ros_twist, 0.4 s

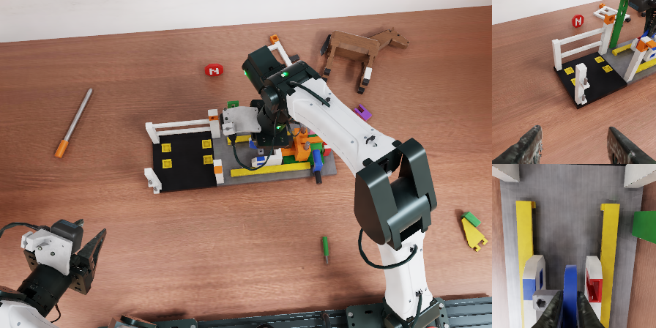R 390 -3 91, -1 24 -97, 100 5 0, 7. L 190 307 218, 80 -40 -45, -44 -90 1, 40. Camera 49 61 910, 33 -4 -94, -8 -100 1

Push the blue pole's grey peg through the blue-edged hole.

right_twist: {linear: {x: 0.001, y: 0.004, z: -0.037}, angular: {x: -0.01, y: 0.00, z: -0.02}}
right_gripper: {position: 0.000}
left_twist: {linear: {x: 0.000, y: 0.000, z: 0.000}, angular: {x: 0.00, y: 0.00, z: 0.00}}
left_gripper: {position: 0.040}
